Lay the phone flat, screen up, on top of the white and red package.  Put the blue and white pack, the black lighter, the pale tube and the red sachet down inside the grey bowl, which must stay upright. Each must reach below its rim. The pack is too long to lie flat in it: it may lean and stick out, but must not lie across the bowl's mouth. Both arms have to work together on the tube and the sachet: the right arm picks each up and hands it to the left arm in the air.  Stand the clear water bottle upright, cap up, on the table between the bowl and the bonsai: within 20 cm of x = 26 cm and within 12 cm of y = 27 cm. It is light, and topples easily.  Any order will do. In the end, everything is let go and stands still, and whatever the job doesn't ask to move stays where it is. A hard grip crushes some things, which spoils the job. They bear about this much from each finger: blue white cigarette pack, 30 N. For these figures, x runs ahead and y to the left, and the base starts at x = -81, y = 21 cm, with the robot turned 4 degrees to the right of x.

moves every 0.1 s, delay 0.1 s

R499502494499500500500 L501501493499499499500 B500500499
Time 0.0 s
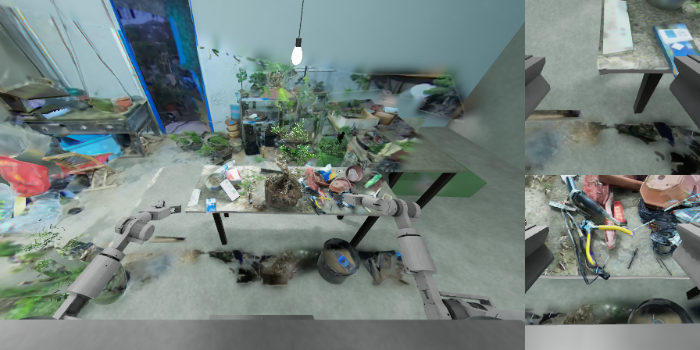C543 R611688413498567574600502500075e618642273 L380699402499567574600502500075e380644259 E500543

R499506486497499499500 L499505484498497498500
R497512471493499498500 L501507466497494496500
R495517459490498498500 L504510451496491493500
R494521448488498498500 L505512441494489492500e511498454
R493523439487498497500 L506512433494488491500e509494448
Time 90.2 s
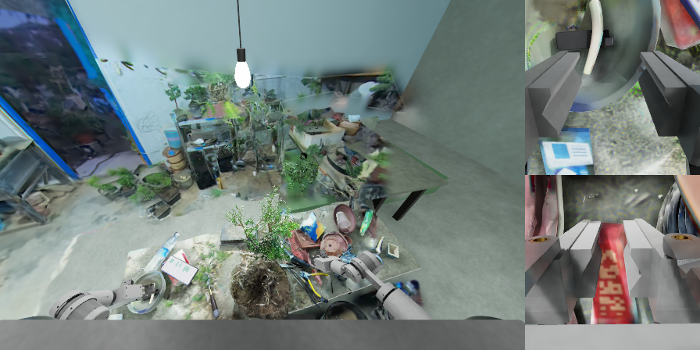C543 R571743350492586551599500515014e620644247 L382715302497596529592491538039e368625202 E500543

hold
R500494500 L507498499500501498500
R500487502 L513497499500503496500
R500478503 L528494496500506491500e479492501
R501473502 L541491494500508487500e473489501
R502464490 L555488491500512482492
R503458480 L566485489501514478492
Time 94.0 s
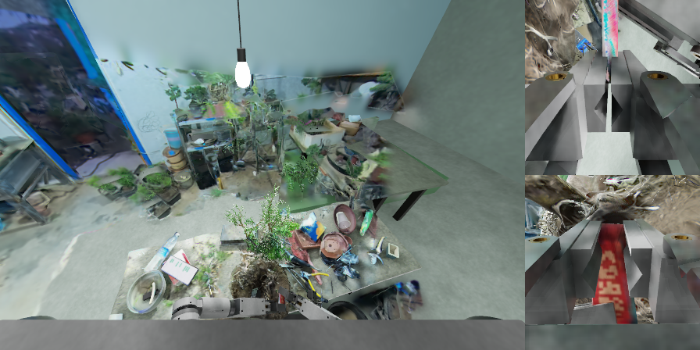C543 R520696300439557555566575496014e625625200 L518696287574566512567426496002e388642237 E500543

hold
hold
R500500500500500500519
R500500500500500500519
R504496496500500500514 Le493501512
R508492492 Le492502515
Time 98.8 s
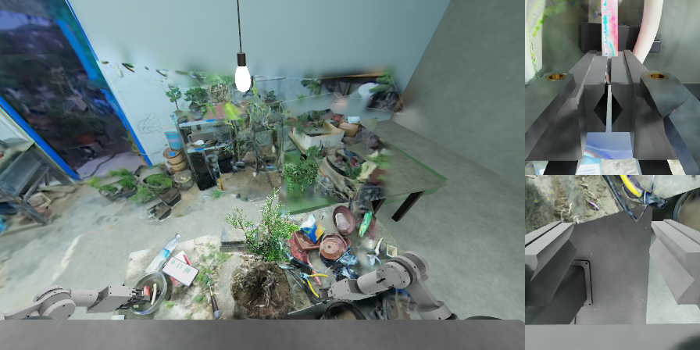C543 R568710294479597508598521500050e625641225 L376739299529594519580466550005e325609228 E500543

L500492500500500500518
L500485500
L502475494499500501526
L504468488499500502526
L508472473499500506540
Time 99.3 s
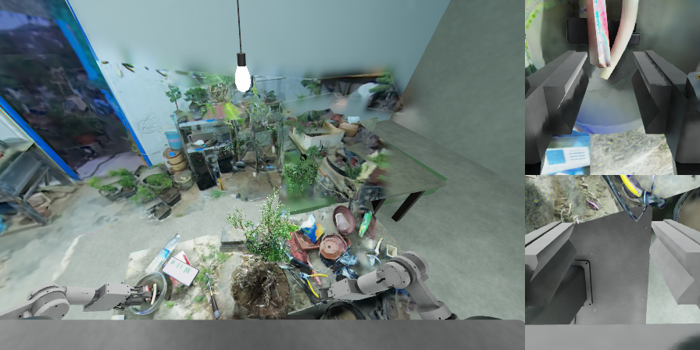C543 R568710294479597508598521500050e625641225 L378728298528594518580466550045e326607223 E500543

L513480459499500508526
L518485451498500509520
L516489451497500510507
L518502450497500512500
L518514447498499514500e563513452
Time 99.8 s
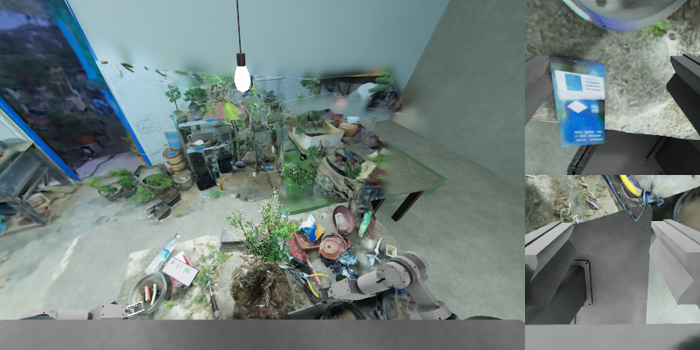C543 R568710294479597508598521500050e625641225 L385722275510598516585484550072e339607203 E500543

L514528459499500513500e561515465
L513538466498499511500
L507538483499500507500
L503535496
L500525501
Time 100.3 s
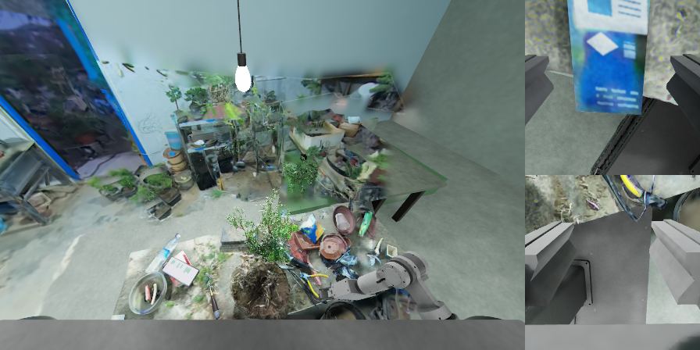C543 R568710294479597508598521500050e625641225 L391741259494599512587499550072e361614192 E500543

L499517503
L499509502
L499501502
hold
hold
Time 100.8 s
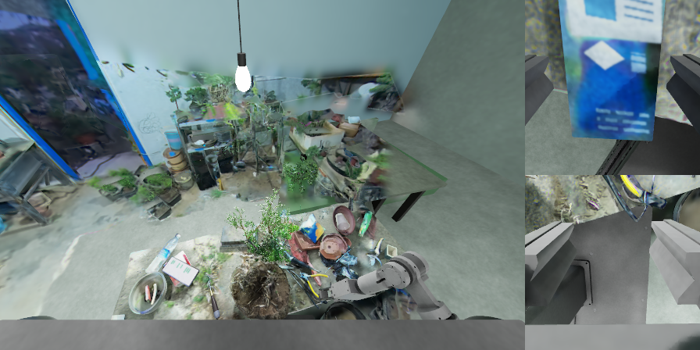C543 R568710294479597508598521500050e625641225 L390746260494599512587499550072e361617195 E500543

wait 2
L500501501499499501500
L500502502
L500502503
L499502502
L499502502
L499502501
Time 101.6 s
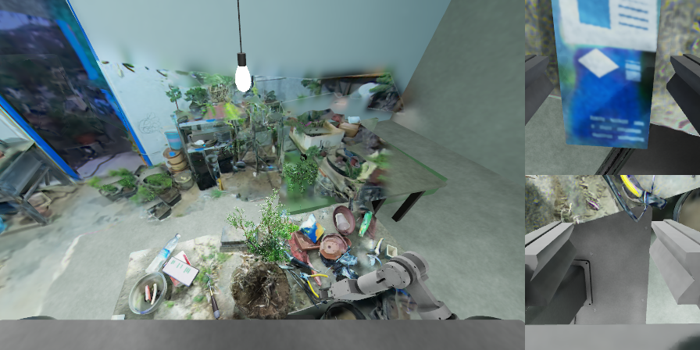C543 R568710294479597508598521500050e625641225 L390747261493599512586500550072e362619196 E500543

L500503501
L500503501
L500503501
L500502501
L500503501
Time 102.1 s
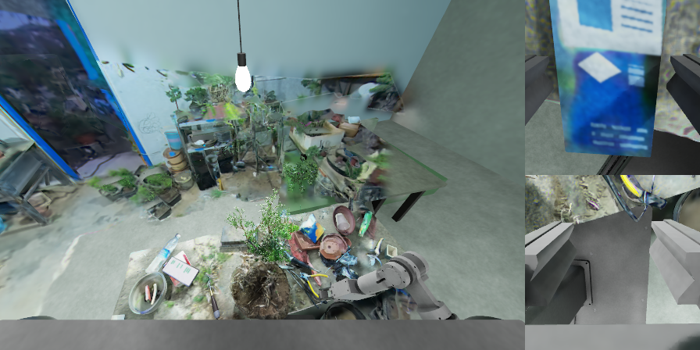C543 R568710294479597508598521500050e625641225 L389748261493599512586500550072e362620197 E500543

L500503501
L499503500
L500502500
L500500501501500500495
L500499501501500500495
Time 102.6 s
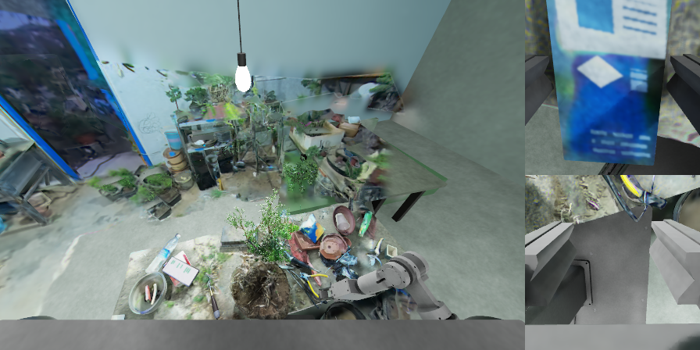C543 R568710294479597508598521500050e625641225 L389750262493599512586500550072e362620198 E500543

L500499499500500500495e495500503
L500499500500500500494e495500504
L500500500500501500494
L500500500500500500495
hold
